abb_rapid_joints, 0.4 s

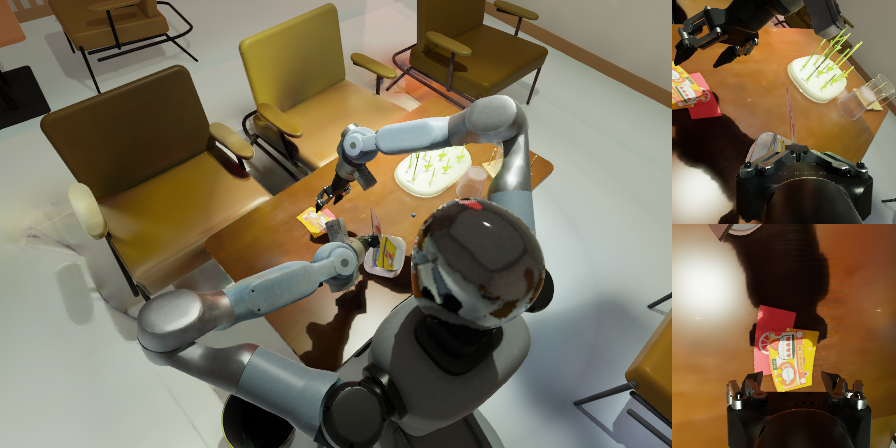R joints -116 -59 66 86 -17 37 -20, 589 -151 84, 24 24 -94, -8 97 23, 74. L joints 140 58 -106 -126 -141 -1 -36, 372 -168 157, 33 -73 -61, -55 -67 50, 1. Camera -105 327 1098, 49 -36 -79, -59 -81 1
T_ROB_R: MoveAbsJ [-115.7,-58.9,66.3,85.7,-16.6,37.4,-19.8], vmax, fine, tool0;
T_ROB_R: g_MoveTo 74.1;
T_ROB_L: MoveAbsJ [140.3,57.6,-106.2,-126.0,-141.1,-0.7,-35.6], vmax, fine, tool0;
T_ROB_L: g_MoveTo 1.3;

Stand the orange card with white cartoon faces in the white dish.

T_ROB_R: MoveAbsJ [-116.3,-66.3,64.1,83.1,-17.6,36.5,-20.2], vmax, fine, tool0;
T_ROB_R: g_MoveTo 74.5;
T_ROB_L: MoveAbsJ [139.7,59.9,-104.9,-126.5,-138.6,2.3,-34.5], vmax, fine, tool0;
T_ROB_L: g_MoveTo 0.0;
